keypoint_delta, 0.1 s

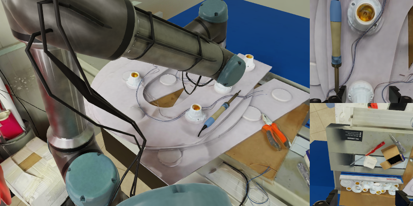R 567 293 174, 33 87 37, -78 3 63, 88. L 218 564 721, 20 94 27, -79 -1 62, 68. Camera 768, 0 70 72, 100 0 0

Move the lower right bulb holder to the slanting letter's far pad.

L447525425505500497497499500
